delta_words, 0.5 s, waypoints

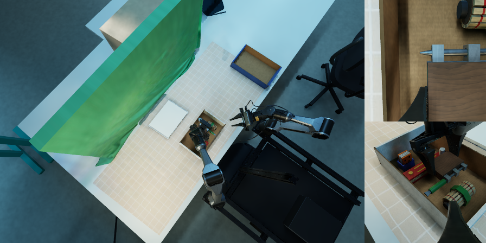R 321 1053 218, -86 49 -18, -19 1 98, 32. L 131 1170 177, 22 95 22, 80 -4 -60, 78. Camera 1218, 0 98 21, 100 0 0

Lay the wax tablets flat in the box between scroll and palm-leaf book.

R right 1 down 1 tipaway 0 open 1 L right 9 down 25 tipaway 3 close 41
